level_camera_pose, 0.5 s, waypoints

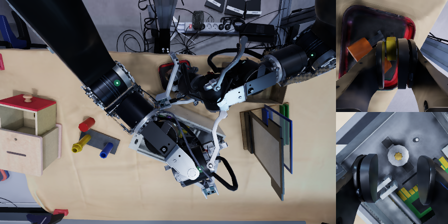R 79 422 -272, 20 87 -46, -91 -1 -42, 38. L 1 508 -60, -50 87 5, -45 -31 84, 11. Camera 553, -2 95 -32, 100 2 0
R520606182520587454409499458038 L500627235450587505455469584011

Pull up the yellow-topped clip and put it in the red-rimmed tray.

R520614180521587454409500458038 L502624235450586505455469584022
